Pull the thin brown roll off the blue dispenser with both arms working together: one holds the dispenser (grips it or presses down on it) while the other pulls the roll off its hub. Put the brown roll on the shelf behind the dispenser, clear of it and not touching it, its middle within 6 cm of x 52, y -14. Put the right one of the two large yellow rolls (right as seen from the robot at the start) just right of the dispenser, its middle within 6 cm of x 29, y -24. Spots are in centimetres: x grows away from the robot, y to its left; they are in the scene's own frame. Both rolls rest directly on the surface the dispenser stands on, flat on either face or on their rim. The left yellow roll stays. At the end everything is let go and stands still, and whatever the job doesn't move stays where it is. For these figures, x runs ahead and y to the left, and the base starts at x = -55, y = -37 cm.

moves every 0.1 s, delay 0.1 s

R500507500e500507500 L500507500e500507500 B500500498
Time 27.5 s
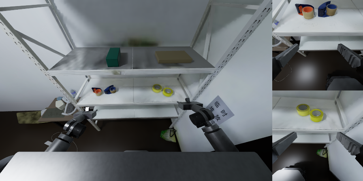C547 R607666369501565576600496501078e614635251 L396687360500567574600499501078e391638241 E500547

R500515500e500514500 L501513501e500514501
R500519500e500517500 L501516501e500517501
R501519500e500517500 L501517501e500517500
R501519500e500518500 L501517501e500518501
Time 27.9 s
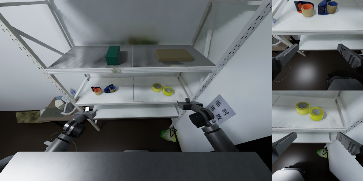C547 R607666369501565576600496501078e614634251 L396687360500567574600499501078e391637241 E500547

R500518500e500518500 L501517500e500518500
R500518500e500518500 L501517500e499518500
R500518500e500517500 L501517501e499517501
R500519499e500517500 L501517501e500517501
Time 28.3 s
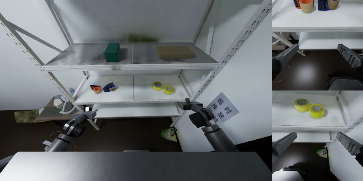C547 R607666369501565576600496502078e614634251 L396687360500567574600499501078e391637241 E500547

R501519500e501518500 L501516501e500518500
R501519500e500518501 L500517501e500518500
R500518500e500518500 L500517500e500518500
R500518500e500517500 L501517500e500517500
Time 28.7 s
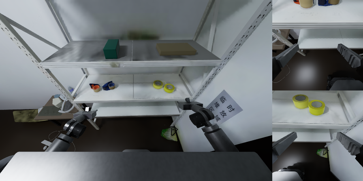C547 R607666369501565576600496502078e614634251 L396687360500567574600499501078e391637241 E500547

R500519500e500517500 L501517501e500517501
R500518500e500518500 L501516501e500518501
R501518500e500518500 L501517501e500518500
R501519499e500518500 L501517500e500518500
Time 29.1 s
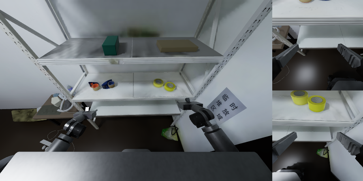C547 R607666369501565576600496502078e614634251 L396687361500567574600499501078e391637241 E500547

R500518500e500517500 L501517500e500517500
R500519500e500517500 L501517501e500517501
R500518500e501517500 L501516501e499518501
R500518500e501518501 L501517501e500518500
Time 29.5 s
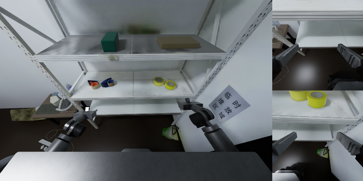C547 R607666369501565576600496502078e614634251 L396687360500567574600499501078e391637241 E500547

R501519500e500518500 L500518501e500518500
R501519500e500518500 L501517501e500517500
R500518500e500517500 L501516500e500517500
R500518500e500517500 L501517500e500517500
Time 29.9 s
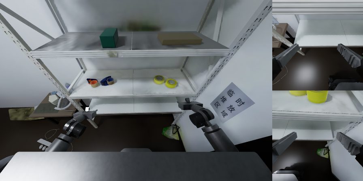C547 R607666369501565576600496502078e614634251 L396687360500567574600499501078e391637241 E500547

R500518500e500518500 L501517501e500518501
R500519500e500518500 L501516501e500518501
R500519500e500518500 L501517501e499518500
R500512500e500512500 L501511501e499512500
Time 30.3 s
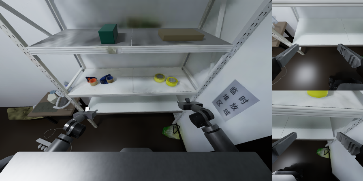C547 R607666369501565576600496502078e614634251 L396687360500567574600499501078e391637241 E500547

R500506500e500505500 L500505500e500505500
R500503500e500503500 L500502500e500503500
R501503500e500504500 L501502501e500504501
R501503500e501505501 L501502501e500505501
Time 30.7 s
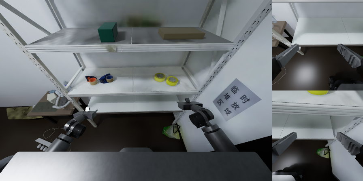C547 R607666369501565576600496502078e614635251 L396688360500567574600499501078e391638241 E500547

R500503500e501506501 L501502501e500506500
R500504500e500504500 L501503500e500505500
R500503500e500503500 L501502501e499503500
R500503500e500504500 L501503501e499504501
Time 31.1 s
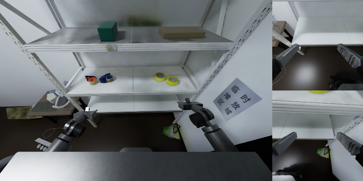C547 R607666369502565576600496502078e614634251 L396688360500567574600499501078e391637241 E500547

R500503500e501505501 Le500505500
R500504500e501506501 L501501500e500506500
R500504500e500505500 L501503500e500505500
R501503499e500504500 L501502501e500504500
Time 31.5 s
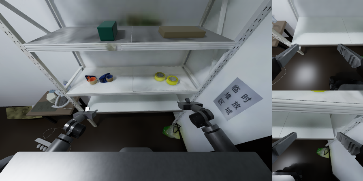C547 R607666369502565576600496502078e614634251 L396687361500567574600499501078e391637241 E500547

R500503500e500504500 L501502501e500505501
R500503500e501504501 Le499505500
R500503500e501502500 Le499502500
R500501500e500500500 Le500500500
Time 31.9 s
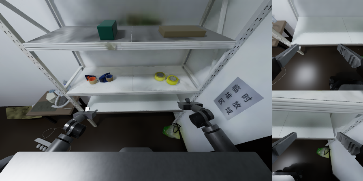C547 R607666369502565576600496502078e614634251 L396687361499567574600499501078e391637241 E500547

Re500501500 Le500500500
Re500500500 Le500500500
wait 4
R495499499500499500500 L504498498500501500500
R490498497500497500500 L509496497500502500500
R479496493501493501500e517498496 L519492494499504500492
R469495490502490502500e522497494 L527487491498506501492
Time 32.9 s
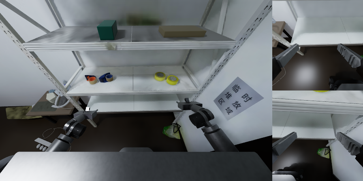C547 R603665368498565576600497505078e615634251 L399685360501567574600500499075e391637240 E500547

R459493486502487501500 L536481487498509501488
R450491484502485502500 L544477484498511501489
R446490483502484502500e515496500 L547477483498511501485
R445490483503484502500e519494505 L548476484497511501488
